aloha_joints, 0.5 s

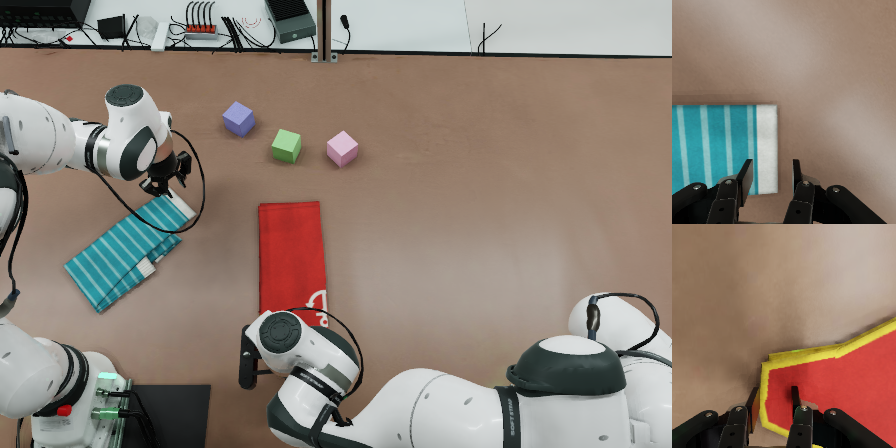R joints -50 -41 135 -115 44 139 -34, 34 63 20, 0 1 -100, 100 3 0, 33. L joints -32 13 13 -138 -5 150 -61, 470 380 63, 0 0 -100, 72 -70 0, 39. Camera -147 -15 1145, 44 -1 -90, 1 -100 2
[-0.564, 0.221, 0.234, -2.415, -0.093, 2.622, -1.061, 0.44, -0.870, -0.719, 2.356, -2.012, 0.767, 2.418, -0.585, 0.37]

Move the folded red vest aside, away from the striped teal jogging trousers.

[-0.564, 0.221, 0.234, -2.415, -0.093, 2.622, -1.061, 0.45, -0.868, -0.724, 2.360, -2.020, 0.769, 2.427, -0.587, 0.00]
